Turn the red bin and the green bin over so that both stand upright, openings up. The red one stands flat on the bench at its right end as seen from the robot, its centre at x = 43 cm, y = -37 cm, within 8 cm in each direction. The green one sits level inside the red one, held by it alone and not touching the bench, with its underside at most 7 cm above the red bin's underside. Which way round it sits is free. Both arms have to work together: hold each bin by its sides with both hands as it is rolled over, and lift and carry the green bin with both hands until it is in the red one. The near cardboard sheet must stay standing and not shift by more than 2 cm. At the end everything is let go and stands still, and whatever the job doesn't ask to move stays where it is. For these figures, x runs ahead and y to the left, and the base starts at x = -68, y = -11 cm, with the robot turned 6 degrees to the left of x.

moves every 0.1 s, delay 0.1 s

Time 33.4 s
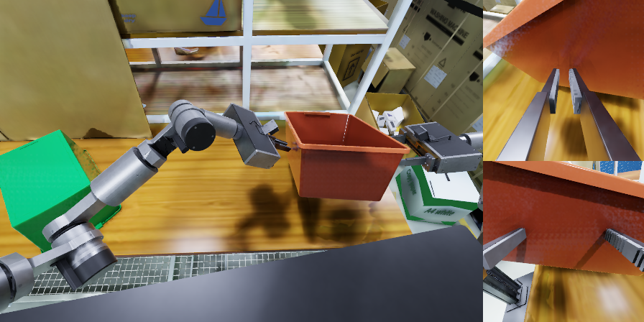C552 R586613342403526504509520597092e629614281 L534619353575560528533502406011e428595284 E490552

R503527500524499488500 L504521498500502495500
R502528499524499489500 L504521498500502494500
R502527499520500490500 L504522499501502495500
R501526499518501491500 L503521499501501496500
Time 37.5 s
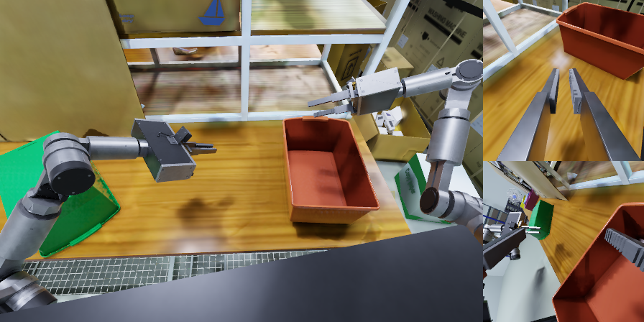C552 R543598370411544513546582535092e603607306 L478613348568555549558500418011e392614266 E490552

R451506517467516501500 L455504496499491501500
R451508515468516500500 L455504496499491501500
R451509513468516500500 L455503496499491501500
R451511509468517501500 L456504496499492501500
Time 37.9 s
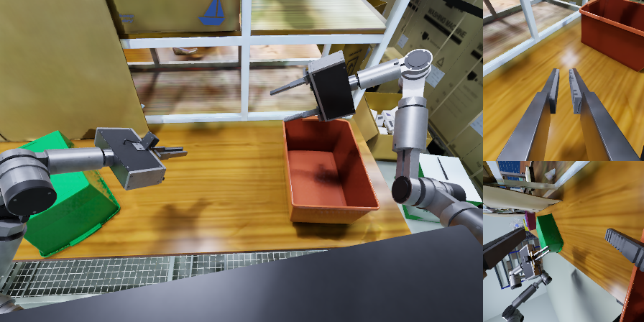C552 R521602377414549511546586477092e588603310 L458614347560556557569500427011e383617258 E490552

R450512507469518500500 L456504496499492501500
R450515504469519500500 L456505495498491501500
R450516502469519500500 L455505495498491501500
R455515500472517500500 L460504496499493501500
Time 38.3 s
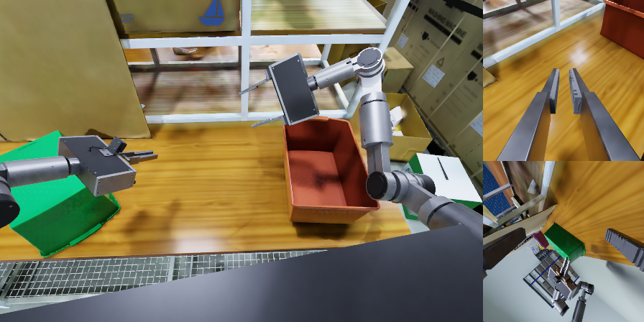C552 R500609379417555510531561427092e574600311 L439616345551558563578500437011e375617250 E490552

R460513500476515500500 L465504496499494501500
R468510500481512500500 L472503497499494501500
R474507500485510500500 L477502498499495501500
R486504500492505500500 L488502498
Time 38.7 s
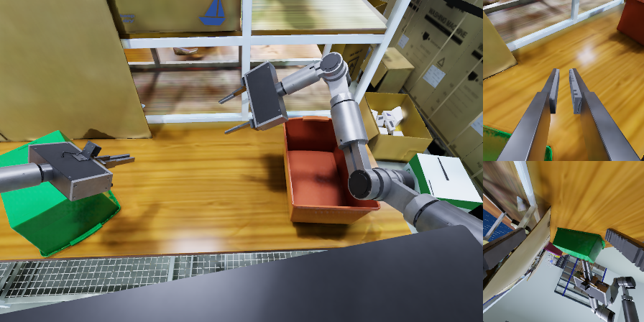C552 R486614379419558509515535408092e565597310 L426617344545560567583501444011e370617245 E490552

R497501500 L497501499
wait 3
B501505502
B502510504
B503514506
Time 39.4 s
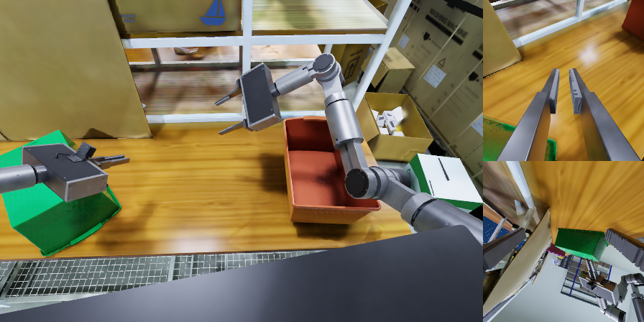C552 R484614379419558508514534407092e563596310 L425617344544560567583501445011e368617243 E490552

B504517507
B505518507
B505518508
B505518508
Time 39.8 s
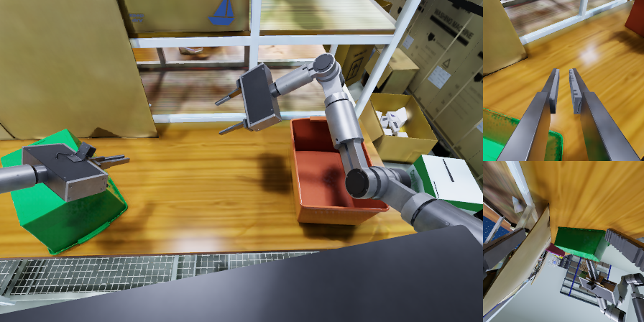C552 R484614379419558508514534407092e564596310 L425617344544560567583501445011e369617244 E490552

B505517509
B505517509
B505517509
B505518508
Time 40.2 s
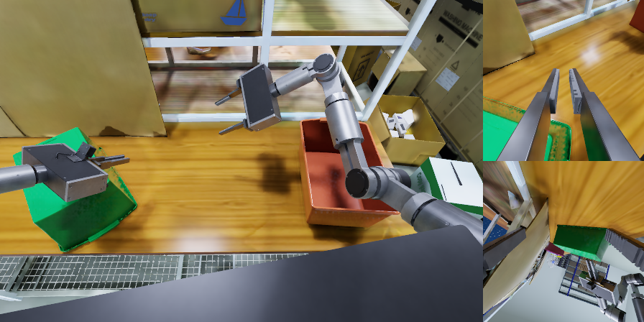C552 R484614379419558508514534407092e564596310 L425617344544560567583501445011e369617244 E490552

B505518508
B505518508
B505518508
B505517508
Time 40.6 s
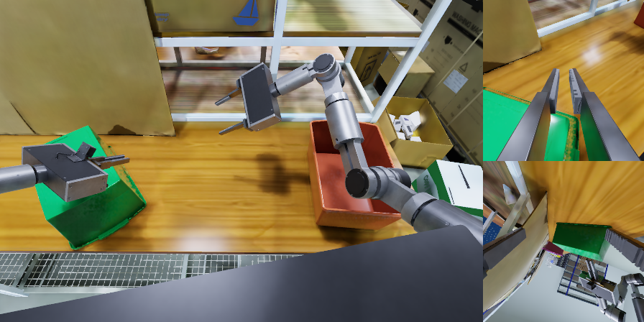C552 R484614379419558508514534407092e564596310 L425617344544560567583501445011e369617244 E490552

B505517508
B505517509
B505517509
B505518508
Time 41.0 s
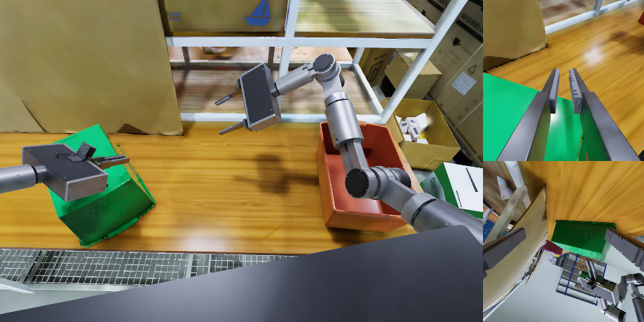C552 R484614379419558508514534407092e564596310 L425617344544560567583501445011e369617244 E490552

B505518508
B505518508
B505518508
B505517508
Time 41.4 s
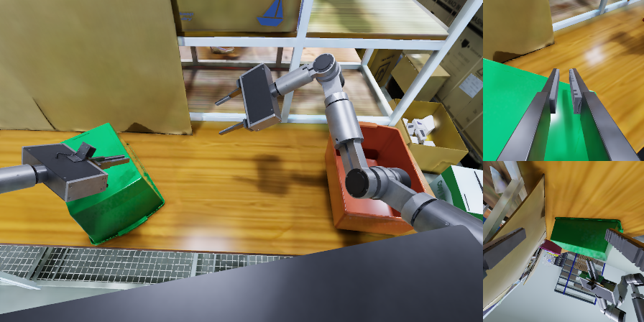C552 R484614379419558508514534407092e564596310 L425617344544560567583501445011e369617244 E490552

B505517509
B505517509
B505517509
B505518508
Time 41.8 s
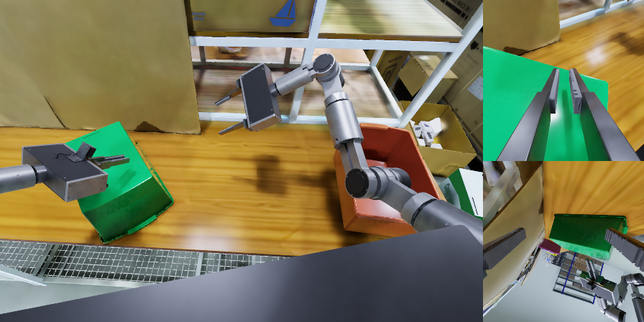C552 R484614379419558508514534407092e564596310 L425617344544560567583501445011e369617244 E490552

B505518508
B505518508
B505518508
B505517508
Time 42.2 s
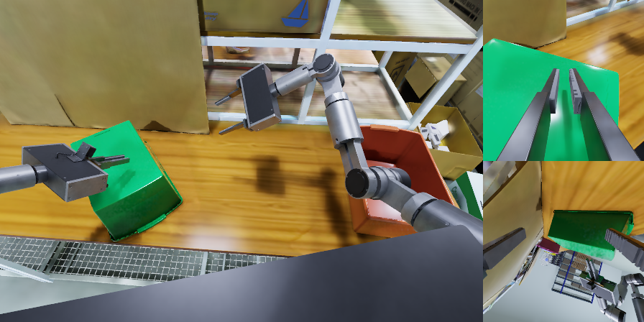C552 R484614379419558508514534407092e564596310 L425617344544560567583501445011e369617244 E490552

B505517509
B505517509
B505517509
B505518508
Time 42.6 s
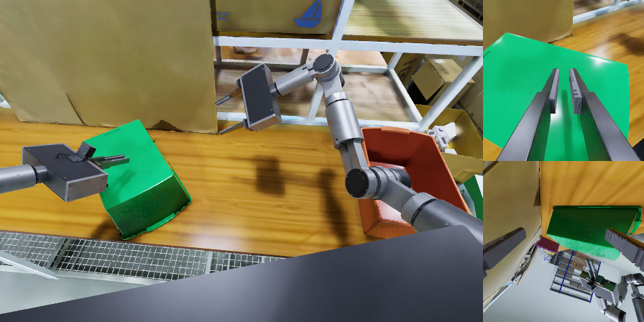C552 R484614379419558508514534407092e564596310 L425617344544560567583501445011e369617244 E490552

B505518508
B505518508
B504518508
B504518508
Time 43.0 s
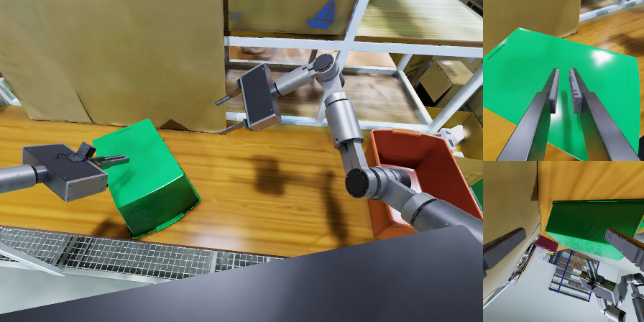C552 R484614379419558508514534407092e564596310 L425617344544560567583501445011e369617244 E490552

B504517508
B504517508
B504517509
B504518509
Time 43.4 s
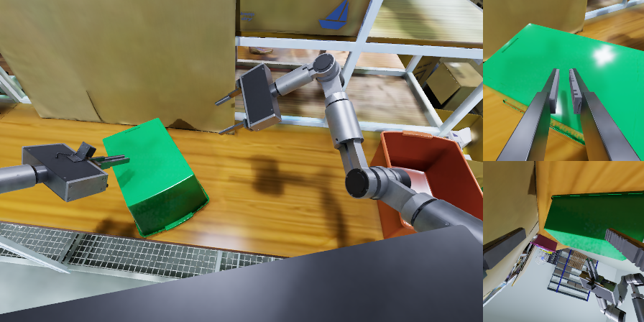C552 R484614379419558508514534407092e564596310 L425617344544560567583501445011e369617244 E490552

B504518509
B504518508
B504518508
B504518508
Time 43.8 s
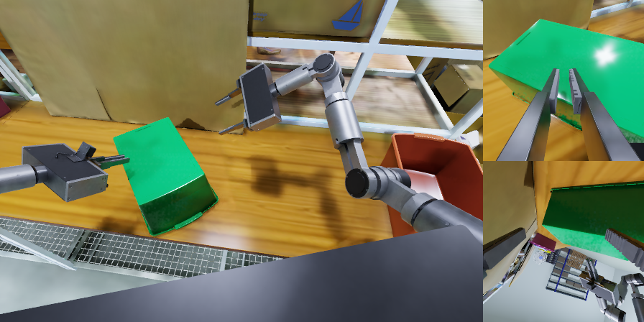C552 R484614379419558508514534407092e564596310 L425617344544560567583501445011e369617244 E490552

B504518508
B504518508
B504518509
B504518508
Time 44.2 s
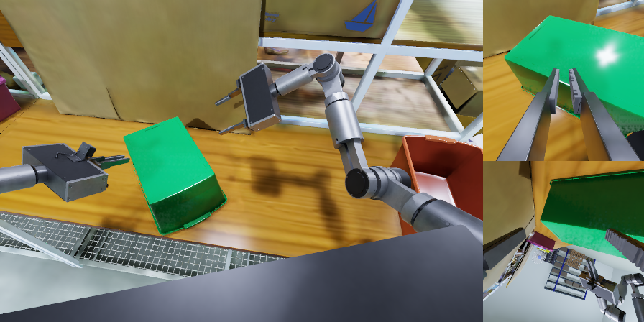C552 R484614379419558508514534407092e564596310 L425617344544560567583501445011e369617244 E490552

B503513506
B501508504
hold
hold
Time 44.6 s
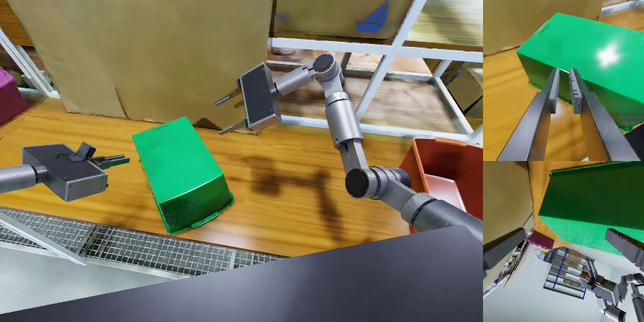C552 R484614379419558508514534407092e564596310 L425617344544560567583501445011e369617243 E490552

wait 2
R497506500 L498506499
R494513501 L496512498
R494520500 L497520498500499500500
R494526499 L498526498
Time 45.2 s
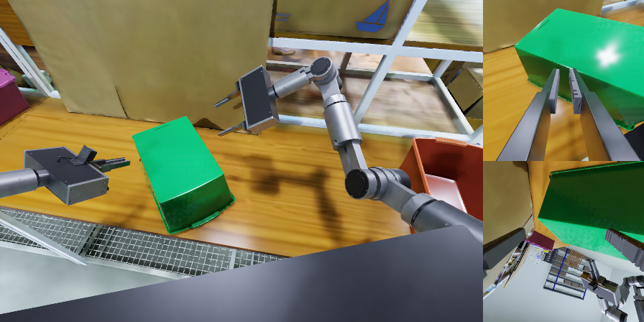C552 R483619380419558509514534407092e564597309 L424622343544560567583501445011e370619239 E490552

R494532499 L499532498
R495535498 L500535499500499500500
R496535497 L501535500
R496534497 L502534501
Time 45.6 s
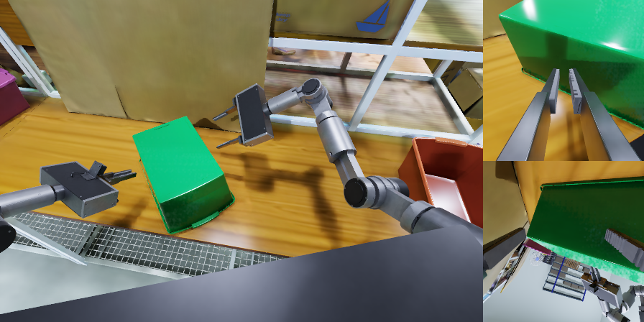C552 R481634379419558509514534407092e564600306 L424637343543560568584501446011e373623231 E490552

R495528497 L504529502
R494522496 L505523502
R493515495 L506515503
R493510495 L507509503
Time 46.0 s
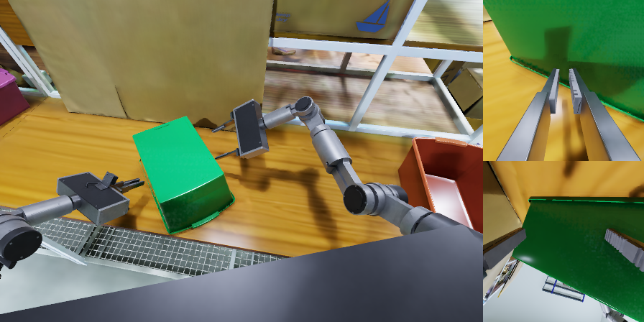C552 R478644377419558509514534407092e563603304 L426647345543560568584501446011e376625227 E490552

R493505496 L506504503
R494502497 L505502503
R497500497 L503500503
R499499496 L502499503500501499500
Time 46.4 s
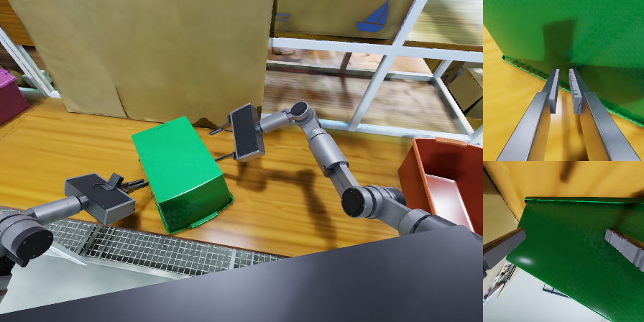C552 R476645377419558510513535407092e562604303 L427648346542560568584501446011e378625228 E490552

R499500493 L500499505500503499500
R499499490 L499499507500504500500
R499499486 L498499510500506500500
R499499484 L498498512500508500500
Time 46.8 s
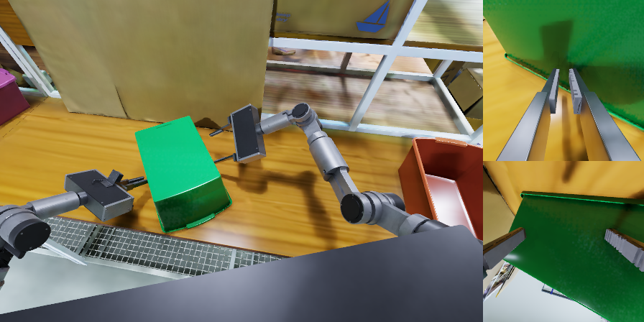C552 R477644374419558511514536408092e562606300 L426648349546560565581501441011e374623233 E490552

R498499483 L498497513500507500500
R497499484 L499497513500507499500
R497498487 L501496510500506499500
R497496489 L502495507500505499500
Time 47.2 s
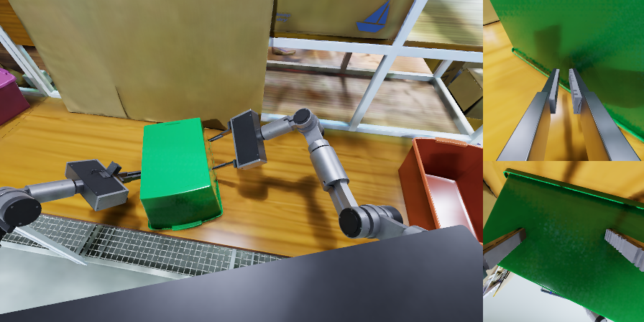C552 R477644368419558510515536408092e561610295 L424648354552560560575502434011e368618240 E490552

R497493493 L503492504500503499500
R497489496498500500500 L504489502
R498487497 L504487501
R497486498 L503486500
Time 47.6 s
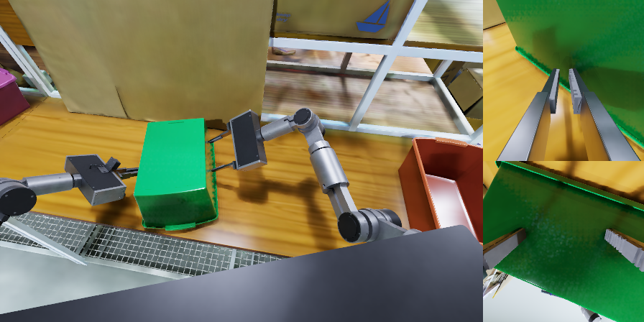C552 R477641366420559510514534407092e560610294 L424645355553561558573502432011e366615243 E490552

R497488498 L504487499
R498489498 L503488500
R498492498 L503493500
R497497498 L504497499
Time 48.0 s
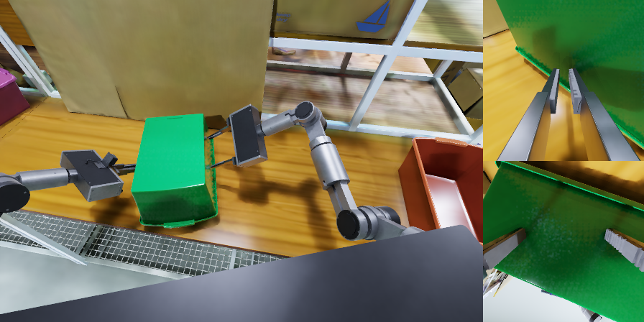C552 R477638367420559510514534407092e560610295 L424641355553561559573502432011e365615244 E490552

R497499498 L503498499
R498498498 L503498500
R498498498 L504498500
R497498498 L503498499
R497498498 L503498499
R498498498 L504498500
R498498498 L504499500
R497498497 L503498499
R498498498 L503498499
R498498498 L504498500
R497498498 L504498500
R498487497503499502500 L503487498499503500500
R499475495507499503500 L503476497499505500500
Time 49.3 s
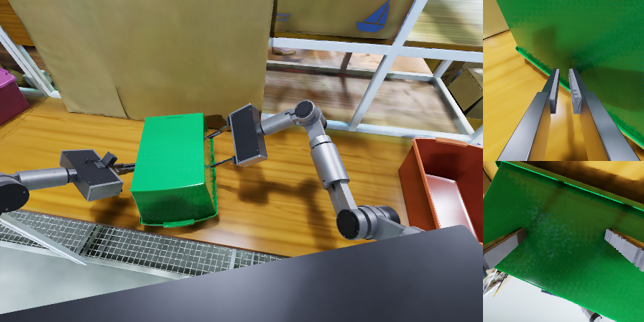C552 R477636366420559510515536408092e559610294 L424640355554562557572502430011e364613246 E490552

R499464494510498504500 L504464498500505500500
R499457494512498506500 L505458496499505500500
R500451493515497507500 L506451496499504500500
R502447492515497507500 L507447495499503501500
